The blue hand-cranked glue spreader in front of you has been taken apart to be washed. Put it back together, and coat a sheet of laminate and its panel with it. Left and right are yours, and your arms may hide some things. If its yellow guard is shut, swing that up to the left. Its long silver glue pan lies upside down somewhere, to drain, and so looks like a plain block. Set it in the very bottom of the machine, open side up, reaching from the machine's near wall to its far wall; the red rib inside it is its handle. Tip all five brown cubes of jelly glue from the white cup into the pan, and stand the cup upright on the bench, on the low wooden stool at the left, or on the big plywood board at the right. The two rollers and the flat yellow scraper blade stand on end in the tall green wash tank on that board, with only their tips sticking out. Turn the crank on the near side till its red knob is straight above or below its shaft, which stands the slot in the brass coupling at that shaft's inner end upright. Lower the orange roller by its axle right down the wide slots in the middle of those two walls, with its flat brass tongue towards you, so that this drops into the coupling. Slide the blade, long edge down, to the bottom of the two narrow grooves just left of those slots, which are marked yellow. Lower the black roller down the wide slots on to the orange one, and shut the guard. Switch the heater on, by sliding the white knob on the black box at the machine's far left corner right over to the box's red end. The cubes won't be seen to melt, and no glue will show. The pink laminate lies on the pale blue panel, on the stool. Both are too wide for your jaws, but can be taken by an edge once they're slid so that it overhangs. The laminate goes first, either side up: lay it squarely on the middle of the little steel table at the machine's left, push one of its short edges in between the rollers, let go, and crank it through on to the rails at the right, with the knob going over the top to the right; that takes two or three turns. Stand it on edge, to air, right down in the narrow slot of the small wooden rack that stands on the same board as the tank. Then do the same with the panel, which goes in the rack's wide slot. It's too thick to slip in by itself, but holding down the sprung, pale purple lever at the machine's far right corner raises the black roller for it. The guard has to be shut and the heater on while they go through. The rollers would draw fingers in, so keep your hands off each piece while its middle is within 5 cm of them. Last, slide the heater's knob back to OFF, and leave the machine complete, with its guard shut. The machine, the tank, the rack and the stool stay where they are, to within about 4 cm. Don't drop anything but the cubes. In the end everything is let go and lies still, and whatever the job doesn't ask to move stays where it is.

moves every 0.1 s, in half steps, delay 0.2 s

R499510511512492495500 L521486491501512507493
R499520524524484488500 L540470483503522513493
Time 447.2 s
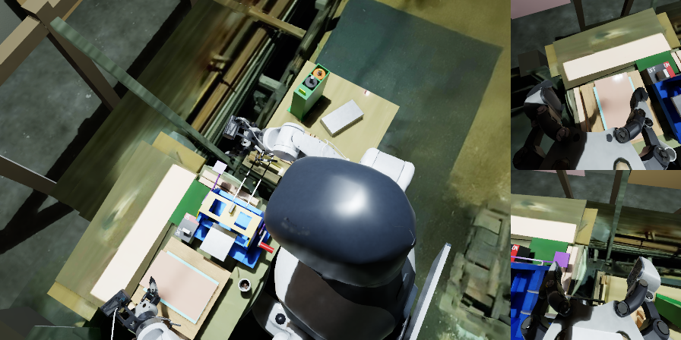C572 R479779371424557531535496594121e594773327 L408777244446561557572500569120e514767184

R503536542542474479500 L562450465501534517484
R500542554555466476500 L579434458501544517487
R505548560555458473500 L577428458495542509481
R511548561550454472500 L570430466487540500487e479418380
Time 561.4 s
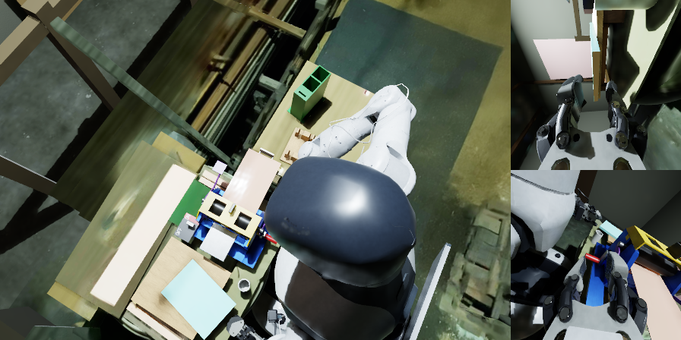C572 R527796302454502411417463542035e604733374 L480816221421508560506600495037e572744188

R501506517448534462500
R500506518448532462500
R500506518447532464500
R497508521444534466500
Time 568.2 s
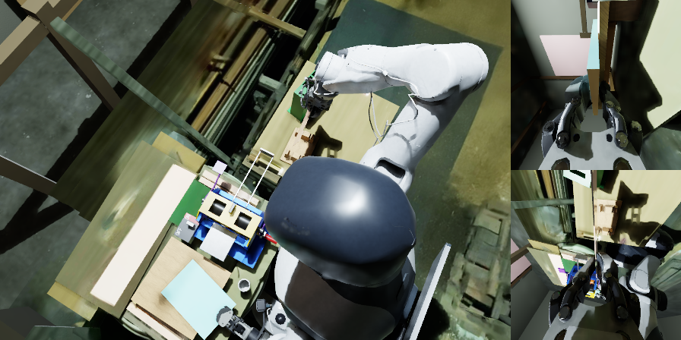C572 R550768386492600503591508460002e591644350 L471816227418500557500600500013e567751193

R506606469482506500498
R507590484492502499498
R505566493
R505552496
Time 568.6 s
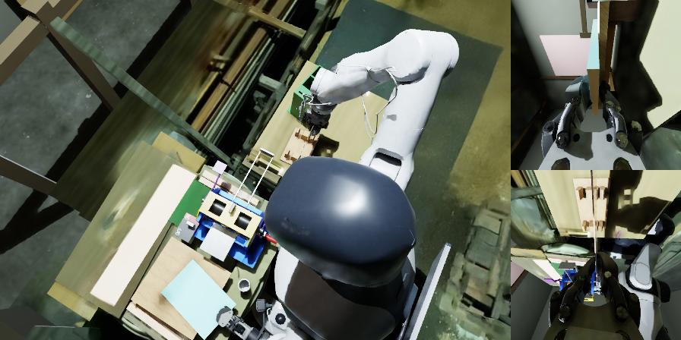C572 R551789381493599491590502457002e588655365 L471816227418500557500600500013e567751193

R502528499
R503510497
hold
hold
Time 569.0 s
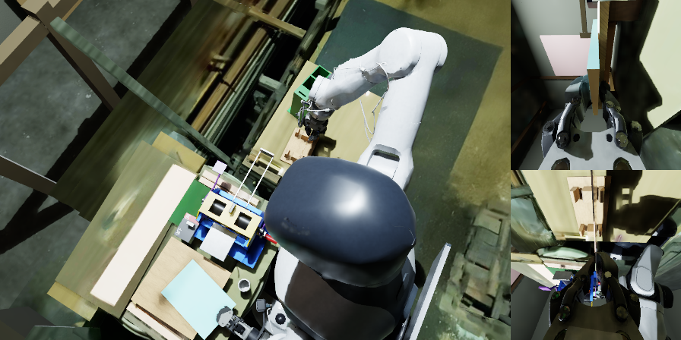C572 R552795380493599490590502457002e587661370 L471816227418500557500600500013e567751193

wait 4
R504510499
R504518499
R503524500
R498526501
R498532501
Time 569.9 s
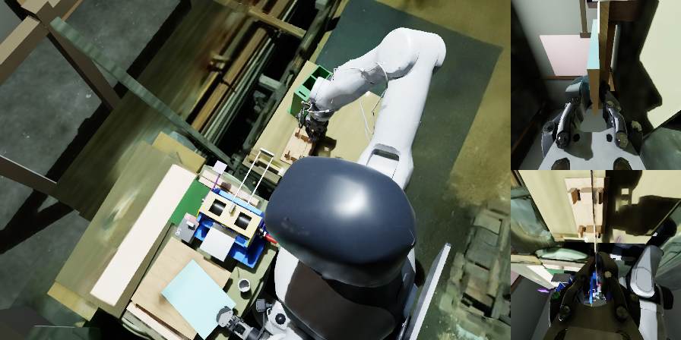C572 R553798380494599490590501456002e588664372 L471816227418500557500600500013e567751193

R500534500
R500540500
R500546500
R500540500
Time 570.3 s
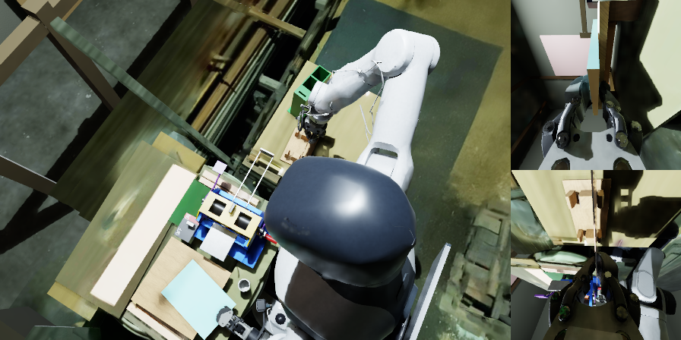C572 R553805381494599490590501457002e588670376 L471816227418500557500600500013e567751193

R500532500
R498518501
R500506500
hold
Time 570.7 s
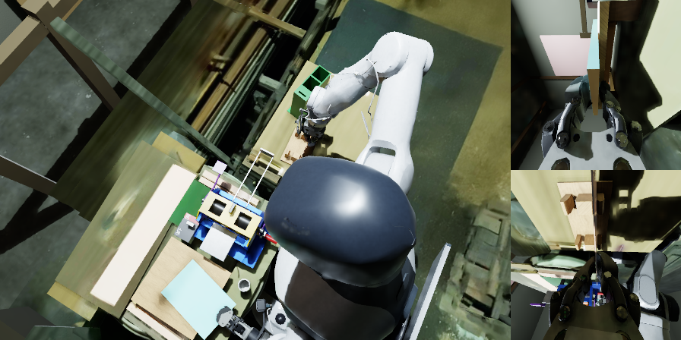C572 R553811381494599490590501456002e588675378 L471816227418500557500600500013e567751193

hold
R497500500501500502524
R497500500501500502524
R499500498500500500518
hold
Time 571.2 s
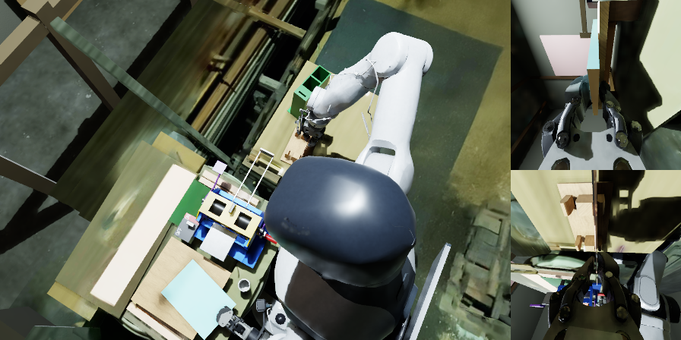C572 R553811381493599490590502456022e588676379 L471816227418500557500600500013e567751193

hold
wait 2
R499476498
R499454496
R486432499504492505500
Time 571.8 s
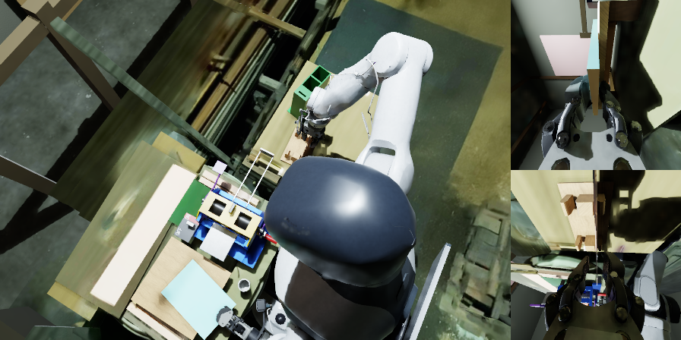C572 R553810381494599490590501456025e589673377 L471816227418500557500600500013e567751193

R477422498507484505500
R448436496516460510496
R422452494524440517500
R407466488525434521493 L500484500
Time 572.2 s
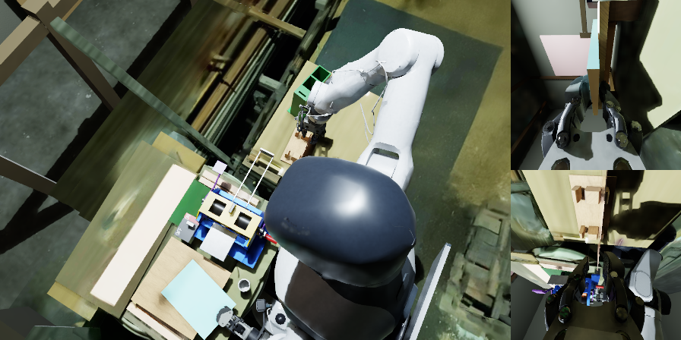C572 R548797380492599494595506470024e588665373 L471816227418500557500600500013e567751193

R407474488525434521495 L500468500
R409480484522434518493 L498440504500506500490
R411480480521434516495 L498424507500512500490
R413480476521432516493 L496408508500516503490e522454448
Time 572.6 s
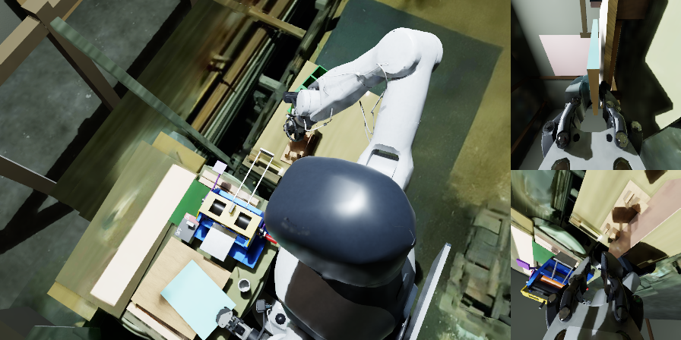C572 R529791378477597505596521520016e585662371 L470811227419502558502600500013e570747190

R415482472523432515500e471502503 L496402511500516503490e517452442
R418484466523432515500e467504504 L494426518501528502490
R417484462521434516500 L491452523501540502490
R417488459520434515500 L486476524500550503490
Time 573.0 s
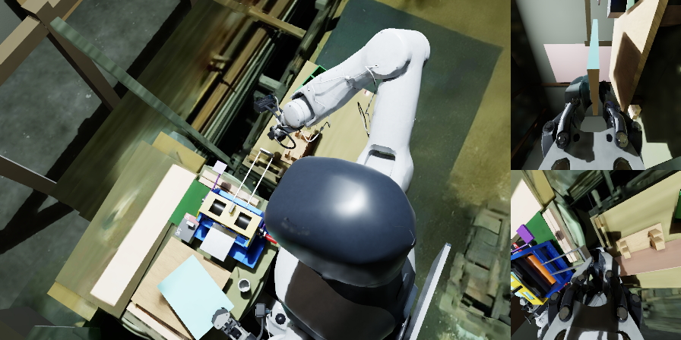C572 R511787373463593506571524566009e577662371 L469795229427501569501600500013e570741180

R418492456520432515500 L484484521501554504490
R416496455520430515491e449514501 L481494521500556503490
R418500454517432514491e449520503 L479498522500554503490
R415500450514432514500 L481496524500554503490
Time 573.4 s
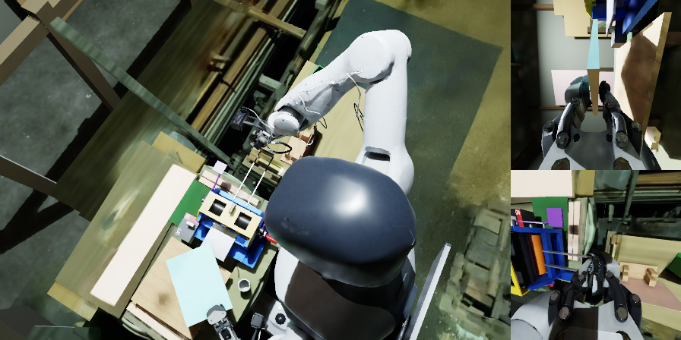C572 R494784365451587498527517595002e567662370 L468792234458501591501600500013e555743165

R417500452514430514500 L481498524498556501490
R418504451514430514500 L478498523501556502490
R422510453515430511500e437534492 L477498522501554502490
R440522459511444507500e443540497 L474508522501542502490e371506500
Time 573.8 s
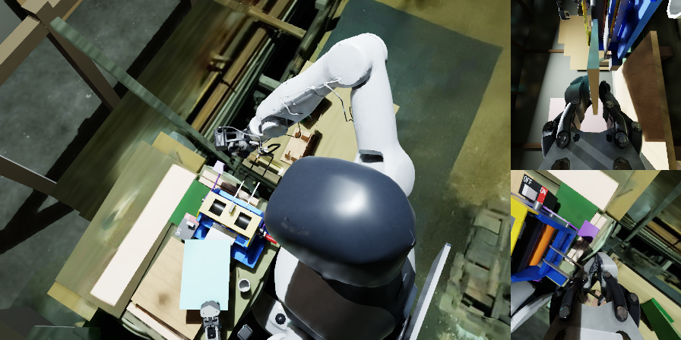C572 R477784354447582481476507597000e555667369 L465792238497500600501600500013e531748157

R453532468507458505500 L469514523501528502490e389500506
R478540482504478502500 L477522519498522501490
R492544494503494500500 L478520518500518500490
R502528499 L482508512501508502490
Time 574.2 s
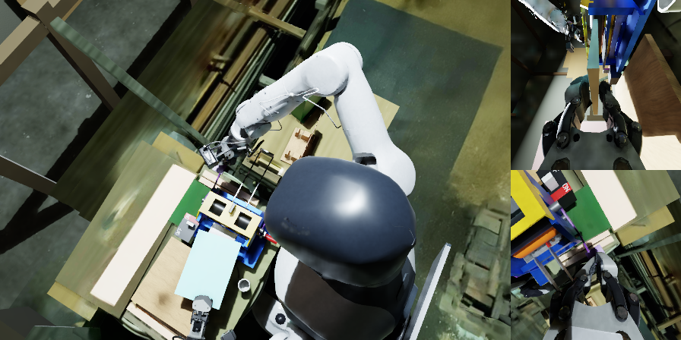C572 R467789348451582470447500585000e546673368 L461795242521501598500600499013e510750158

R502512496 L491500508e479494499
R499500498 Le488490492
hold
L498496501
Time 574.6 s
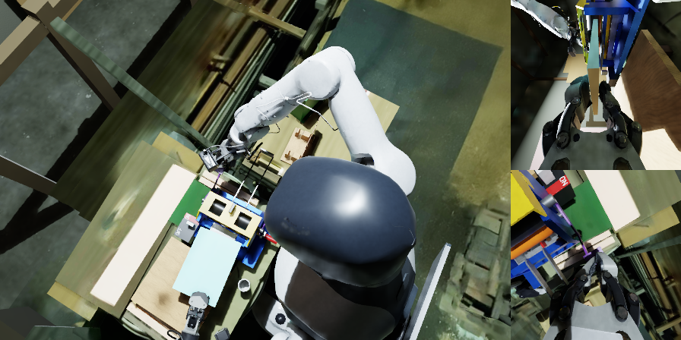C572 R468793348451582470447500585000e543675368 L459796243524501597500600499013e504751160

L497496503
L498496501
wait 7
R501510502 L499504511500504500490
R501522502 L498508523500506500490
R504528505 L501510533500508500490
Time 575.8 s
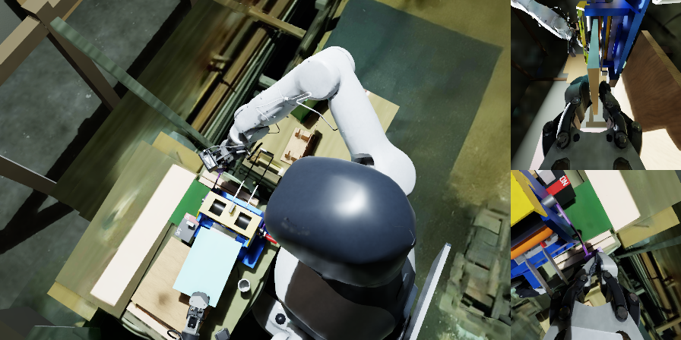C572 R467793348451582470447499585000e543676368 L459796244525500597500600500013e503751161

R505526506 L501512536502510499490e459498516
R506526508 L504510536500510497490e455492511
R509526508 L505512535497508500490
R508518506 L515508540
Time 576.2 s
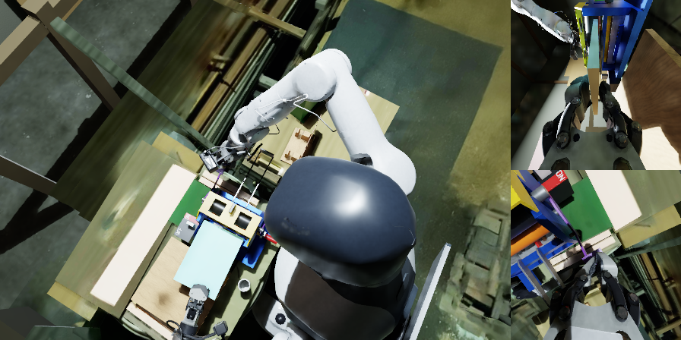C572 R467797348451582470447499585000e542678369 L458797250530499595500600501013e498752164

R507512505 L521504545
R505508503 L526502544e490496500
R505506503 L527502542e487494500
R505506503 L525502537
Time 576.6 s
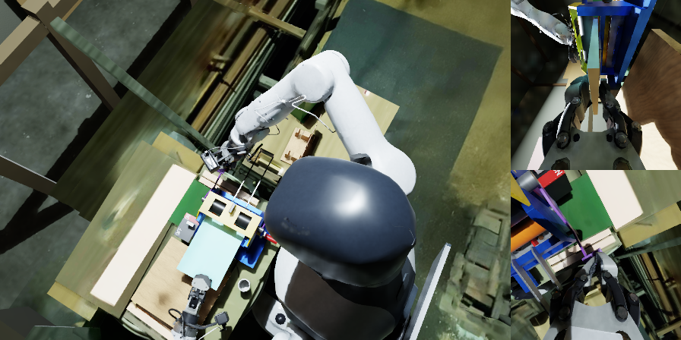C572 R468799349451582470447499585000e541680369 L461798259531500595500600500013e496753165

R507506502 L525502534
R507506502 L517504520
R505506503 L508502506
R505506503 L503502500
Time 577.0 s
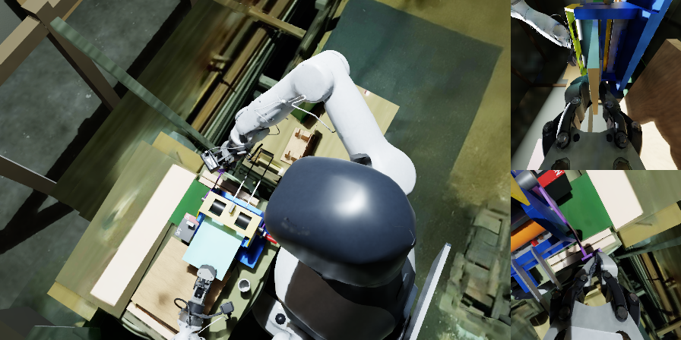C572 R468799349451582470447499585000e541680369 L465798265532500595500600500013e495752166

R507506502 L503502500
R507506502 L503504500
R505506503 L503504500
R505506503
R507506502
R507506502
R505506503
R505506503
R507506502
R507506502
R505506503
R505506503
R507506502
R507506502
R505506503
R505506503
R507506502
R507506502
R505506503
R505506503
R507506502
R507506502
R504494499
R502480496
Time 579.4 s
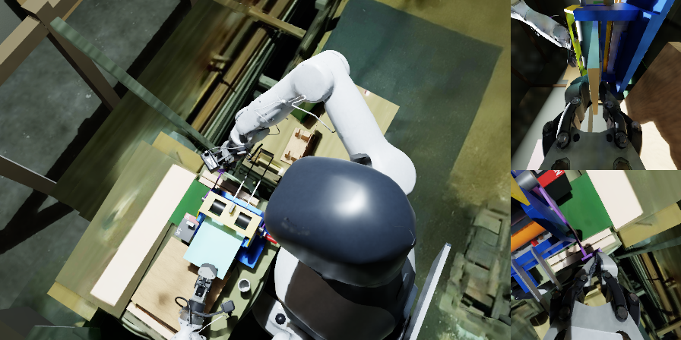C572 R468799349451582470447499585000e541679369 L465798265532500595500600500013e495753166

R498460494
R496446493
R522440477505480509514 L502500499500500500523
R547440459511462517508 L502500499500500500523
